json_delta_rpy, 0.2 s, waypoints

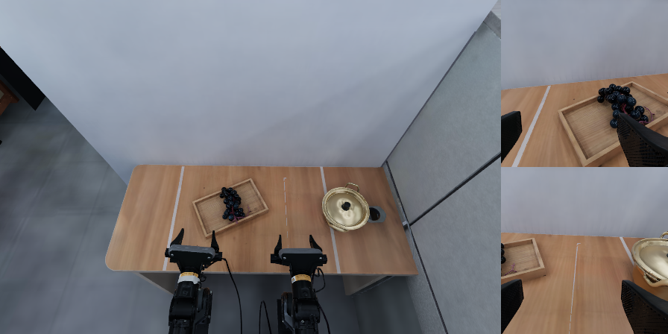R 183 -149 139, 94 2 -33, 3 -100 2, 91. L 179 158 156, 97 4 -26, 0 -99 -12, 91. Camera -101 -31 955, 56 4 -83, 5 -100 -1

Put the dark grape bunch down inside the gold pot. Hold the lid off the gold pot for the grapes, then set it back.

{"right": {"position": {"x": 6.0, "y": -0.1, "z": 1.5}, "rotation": {"roll": 0.0, "pitch": 2.0, "yaw": 0.0}}, "left": {"position": {"x": 6.2, "y": -0.1, "z": 1.7}, "rotation": {"roll": 0.0, "pitch": 2.1, "yaw": 0.0}}}
